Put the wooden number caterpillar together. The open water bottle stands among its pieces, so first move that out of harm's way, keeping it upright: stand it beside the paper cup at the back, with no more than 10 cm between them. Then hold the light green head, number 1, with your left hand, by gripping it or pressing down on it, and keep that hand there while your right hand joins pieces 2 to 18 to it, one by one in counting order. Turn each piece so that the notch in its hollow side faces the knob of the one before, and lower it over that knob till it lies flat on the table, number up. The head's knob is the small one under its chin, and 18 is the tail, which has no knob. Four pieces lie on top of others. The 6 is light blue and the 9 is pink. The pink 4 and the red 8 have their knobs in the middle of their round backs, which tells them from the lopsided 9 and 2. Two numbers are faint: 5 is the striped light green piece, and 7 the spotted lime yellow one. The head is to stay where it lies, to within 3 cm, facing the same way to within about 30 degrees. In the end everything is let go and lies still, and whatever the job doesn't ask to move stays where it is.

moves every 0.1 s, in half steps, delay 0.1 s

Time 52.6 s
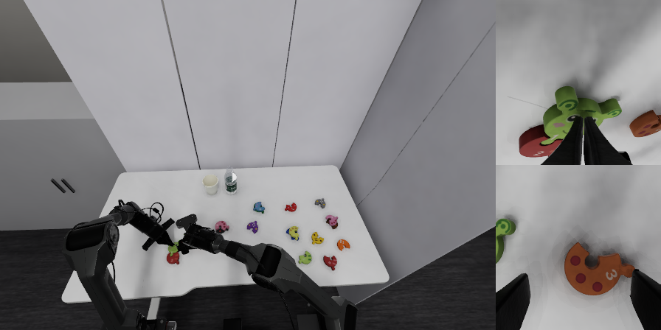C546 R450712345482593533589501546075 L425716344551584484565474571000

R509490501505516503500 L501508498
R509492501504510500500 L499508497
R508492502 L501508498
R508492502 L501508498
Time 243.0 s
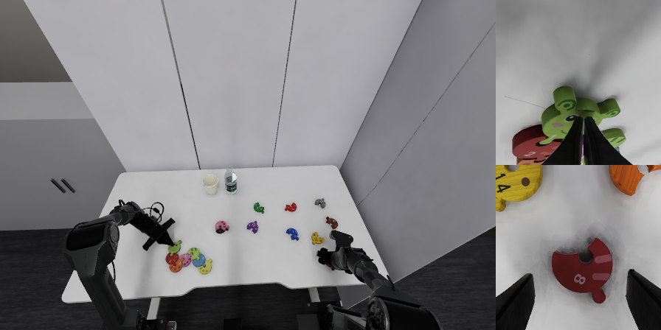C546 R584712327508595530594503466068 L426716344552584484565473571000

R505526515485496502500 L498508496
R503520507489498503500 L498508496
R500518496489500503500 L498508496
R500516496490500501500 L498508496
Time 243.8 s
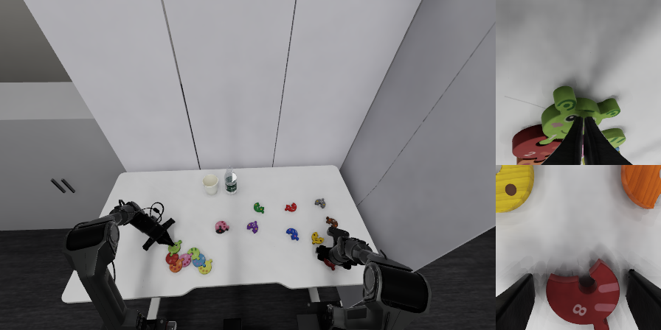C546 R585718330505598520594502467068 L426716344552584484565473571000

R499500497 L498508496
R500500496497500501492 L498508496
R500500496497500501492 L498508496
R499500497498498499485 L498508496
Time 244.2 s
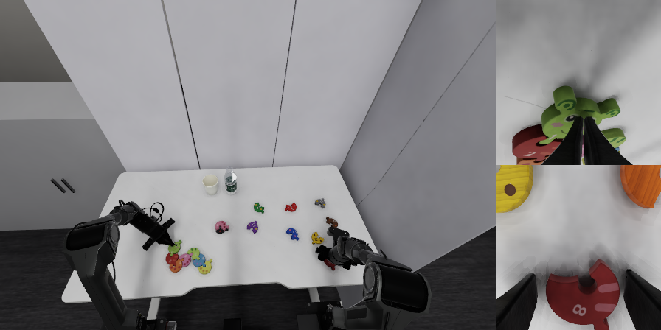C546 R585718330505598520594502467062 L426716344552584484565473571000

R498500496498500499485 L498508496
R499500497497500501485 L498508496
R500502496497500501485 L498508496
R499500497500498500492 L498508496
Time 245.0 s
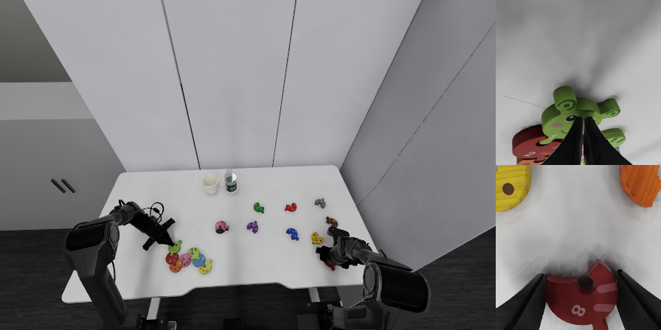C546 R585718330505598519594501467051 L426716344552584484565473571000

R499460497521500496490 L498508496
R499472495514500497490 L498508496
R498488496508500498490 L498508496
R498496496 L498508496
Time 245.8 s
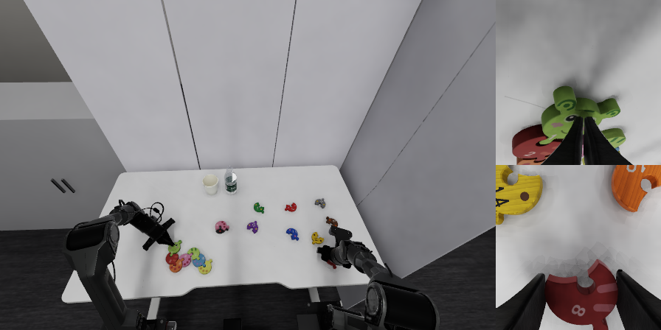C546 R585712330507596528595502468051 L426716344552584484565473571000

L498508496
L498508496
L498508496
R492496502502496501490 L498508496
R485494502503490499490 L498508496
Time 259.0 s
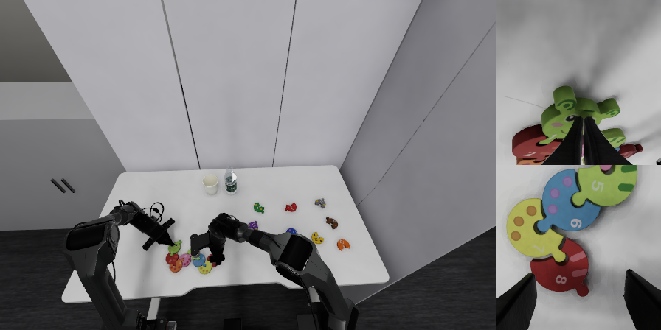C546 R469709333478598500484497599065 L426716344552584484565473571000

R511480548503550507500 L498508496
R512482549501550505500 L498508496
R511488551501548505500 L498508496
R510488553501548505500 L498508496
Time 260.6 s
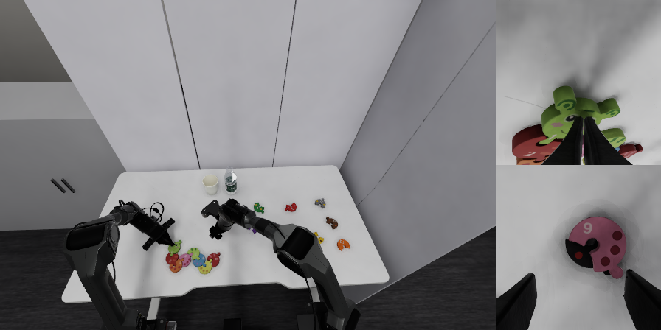C546 R475707357478596519568501574065 L426716344552584484565473571000

R502498527505518503500 L498508496
R500496523503512502500 L498508496
R499496518503508502500 L498508496
R499496513 L498508496
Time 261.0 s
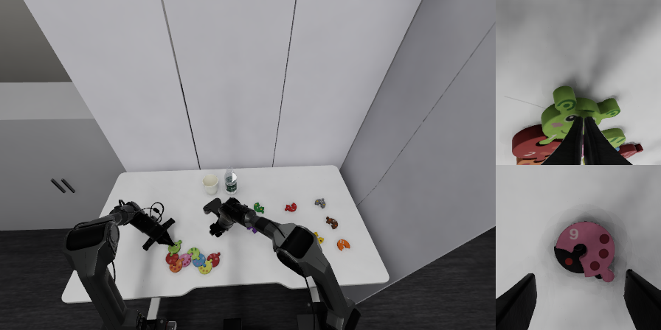C546 R476707359479596521573502568065 L426716344552584484565473571000

R498496511 L498508496
R498496511 L498508496
R498496511 L498508496
R499498509 L498508496
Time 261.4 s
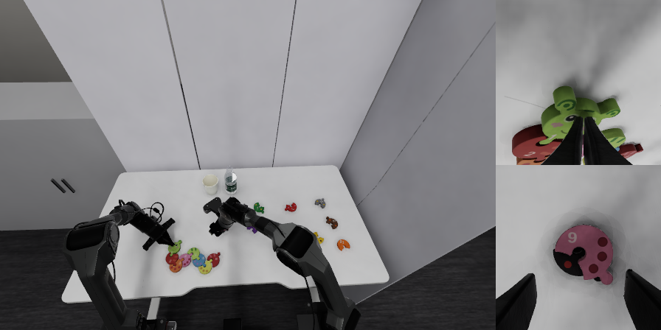C546 R475707360478595521574502567065 L426716344552584484565473571000

R501498505 L498508496
L498508496
L498508496
L498508496
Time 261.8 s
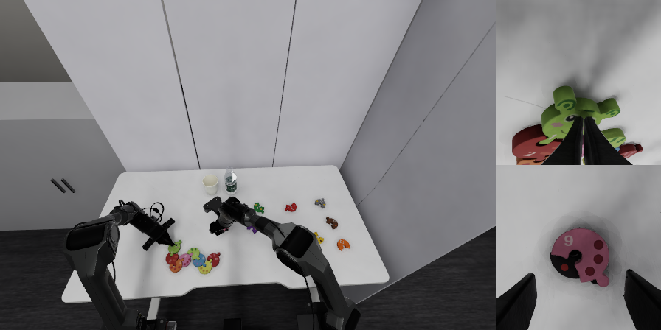C546 R475707361479595522574501567065 L426716344552584484565473571000

L498508496
R492504509 L498508496
R485508517502500501500 L498508496
R479524523 L498508496
R481536524 L498508496
R487534518 L498508496
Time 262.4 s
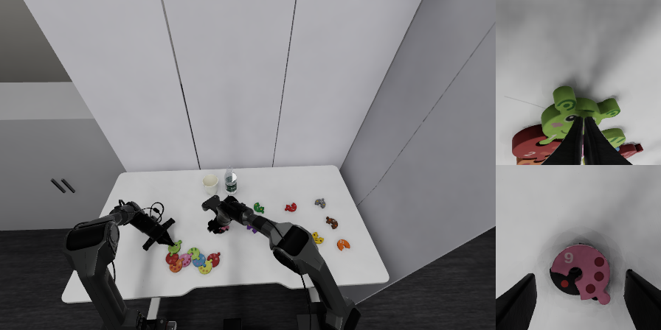C546 R473709364478595523575501567065 L426716344552584484565473571000

R495526509 L498508496
R499520502498500499500 L498508496
R497512501 L498508496
R497510501 L498508496
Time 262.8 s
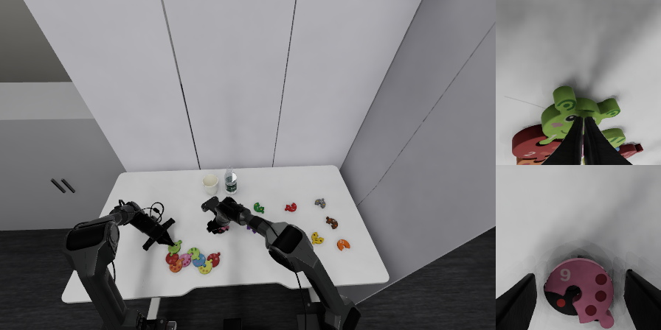C546 R472713365479595522575501566065 L426716344552584484565473571000

R497506501 L498508496
L498508496
L498508496
L498508496
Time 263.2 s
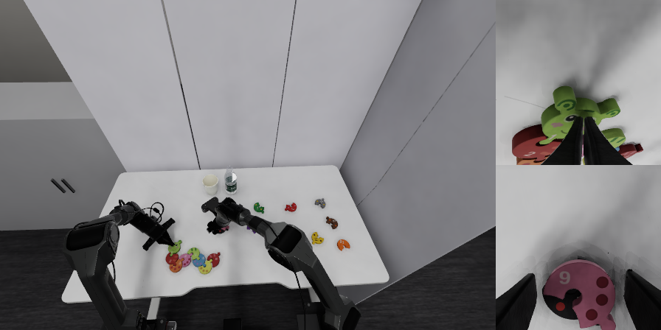C546 R472715366479595522575501566065 L426716344552584484565473571000

R498500499500500500492 L498508496
R500500500498500499492 L498508496
R500500500498500499485 L498508496
R501500498498500499485 L498508496
R503502495499500497485 L498508496
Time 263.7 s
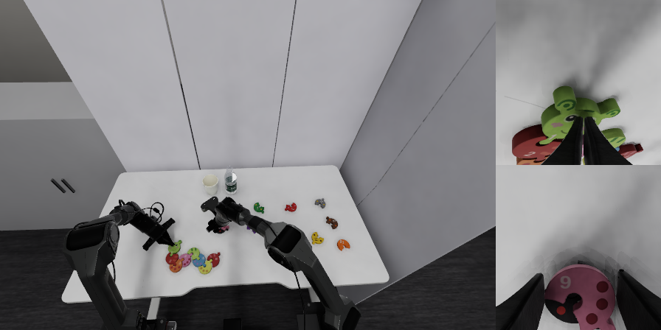C546 R471714366478595523575501566051 L426716344552584484565473571000

R505502496499500497486 L498508496
R503502495498500499492 L498508496
R503502495498500499492 L498508496
R503494495500500500492 L498508496
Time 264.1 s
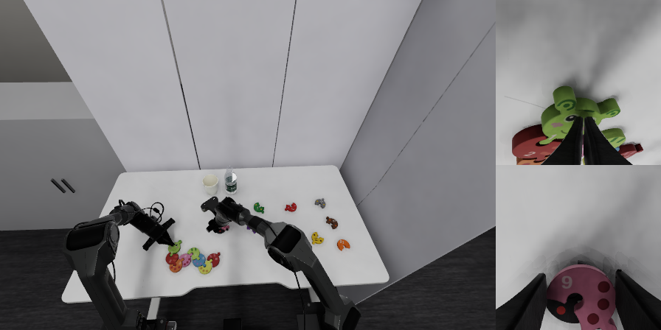C546 R471714366478595523575501566050 L426716344552584484565473571000

R505486496 L498508496
R502472497502500501490 L498508496
R501458498504500505490 L498508496
R500462500504500505490 L498508496
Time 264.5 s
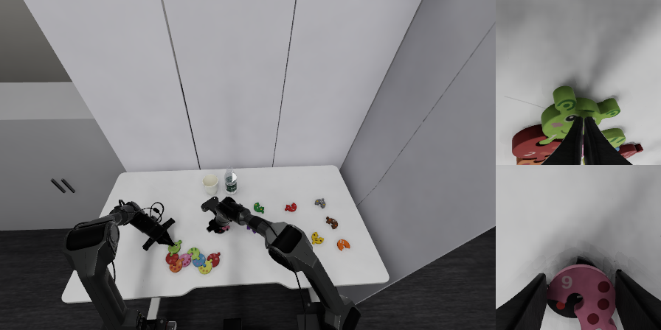C546 R472714366479595522575501566050 L426716344552584484565473571000

R498474499 L498508496
R500488500 L498508496
R500494500 L498508496
R500494500 L498508496
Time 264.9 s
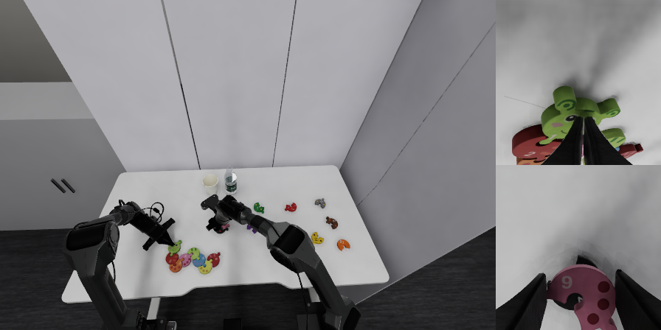C546 R471710366477595524575501566050 L426716344552584484565473571000

R500492500 L498508496
R500492500 L498508496
R500494500 L498508496
L498508496
L498508496
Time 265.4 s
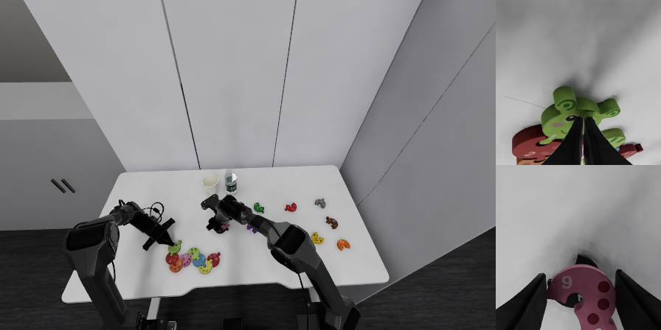C546 R472709366477594524575501566050 L426716344552584484565473571000

L498508496
L498508496
R505498491502506501490 L498508496
R512496484500510500490 L498508496
R526492464499520502490 L498508496
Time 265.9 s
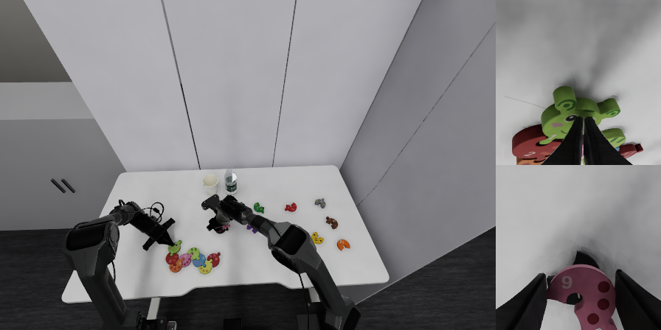C546 R472709365478595524575501566050 L426716344552584484565473571000

R534490451499528502490 L498508496
R540494438501534503490 L498508496
R541500431501536503490 L498508496
R532502442502530504490 L498508496
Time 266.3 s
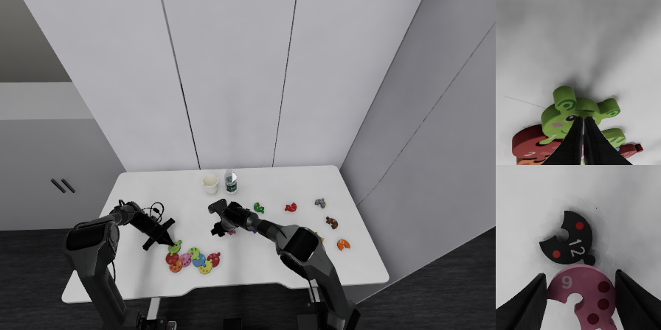C546 R480708357482595526586502552050 L426716344552584484565473571000

R532516447501528503490 L498508496
R535528446499530502490 L498508496
R532534450499528502490 L498508496
R522540464498520499490 L498508496
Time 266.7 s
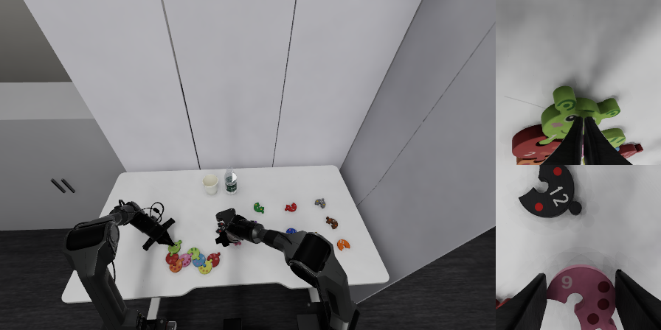C546 R486709349486595529592502538050 L426716344552584484565473571000

R509542477498512496490 L498508496
R500532488498506496490 L498508496
R498530492 L498508496
R500524493 L498508496
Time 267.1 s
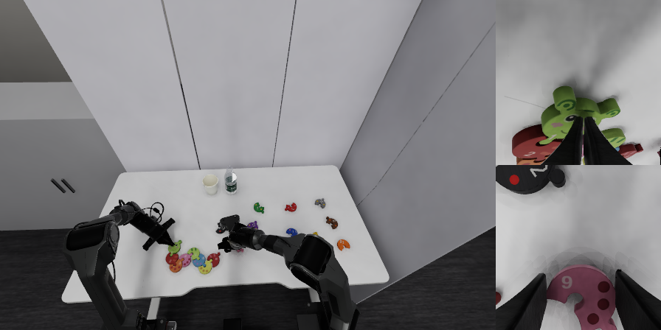C546 R489714344489595529596502528050 L426716344552584484565473571000

R499518495 L498508496
R499514495 L498508496
R499514495 L498508496
R499514495499498497514 L498508496
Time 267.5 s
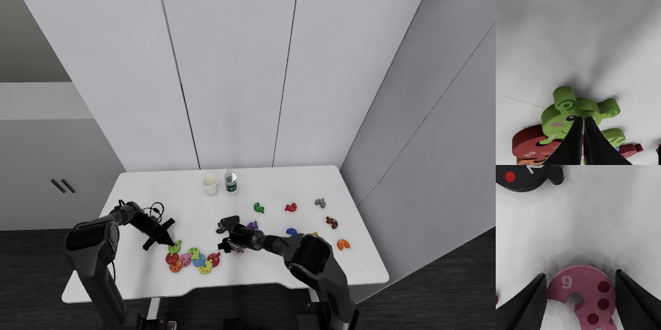C546 R489715344490595529596502528050 L426716344552584484565473571000

R499514495499498497514 L498508496
R500510496499498497510 L498508496
R501506498 L498508496
L498508496
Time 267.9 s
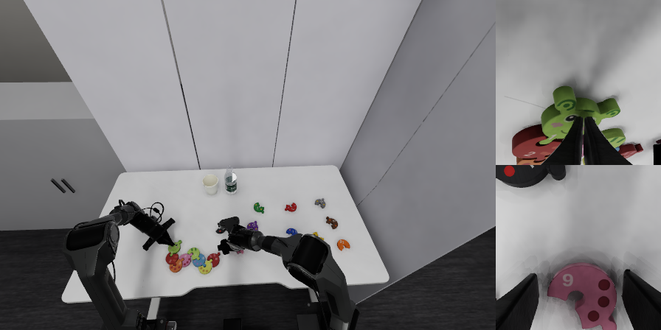C546 R489717344490595529596501528062 L426716344552584484565473571000

L498508496
R500492500 L498508496
R500484500501500503500 L498508496
R500470500504500505500 L498508496
R500454500507500509500 L498508496
R502460501501496505515 L498508496
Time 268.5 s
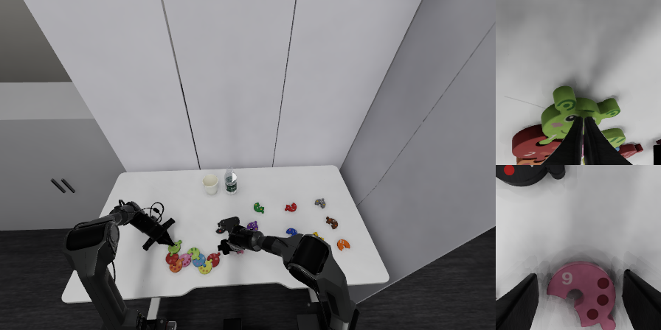C546 R489716344490595529596501528062 L426716344552584484565473571000

R502472501496490500515 L498508496
R505484499487480495507 L498508496
R507484500480476490500 L498508496
R511486502475472492500 L498508496
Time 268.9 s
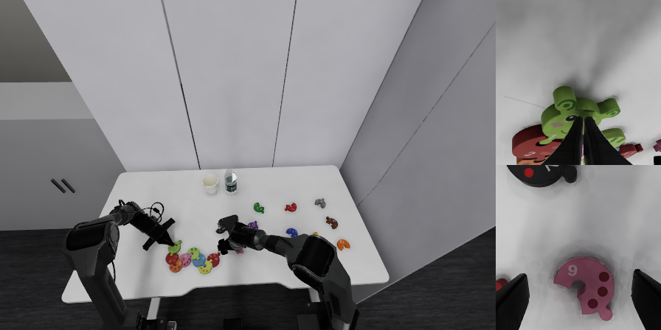C546 R489712343487596526593502536076 L426716344552584484565473571000

R512490500472470493500 L498508496
R510494499470468496500 L498508496
R508494498469468500500 L498508496
R507492497469468505500 L498508496
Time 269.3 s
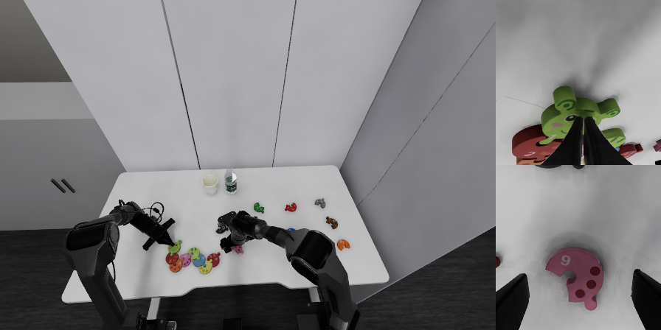C546 R491711343489599510586504551076 L426716344552584484565473571000

R507490497470468508500 L498508496
R504490498475472511500 L498508496
R505490496478476510500 L498508496
R501490498489462510500 L498508496
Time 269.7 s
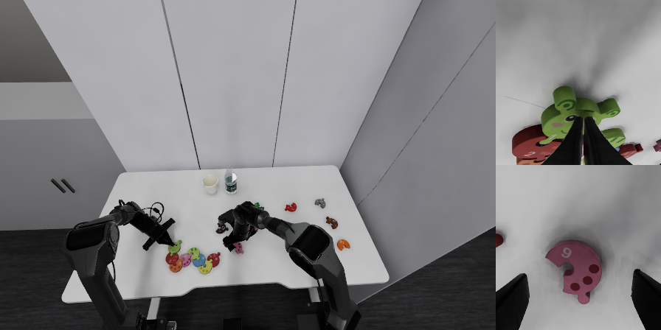C546 R492711343486599494576515563076 L426716344552584484565473571000

R498490499499446509500 L498508496
R497490501509420512500 L498508496
R496490502515400514500 L498508496
R496490502519388516500 L498508496
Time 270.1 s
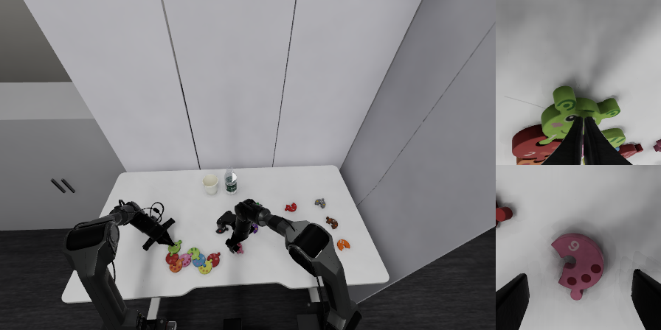C546 R492711342485598489551518584076 L426716344552584484565473571000

R498490503520384517500 L498508496
R498492503520382517500 L498508496
R498492503522384518500 L498508496
R496490502522384518500 L498508496
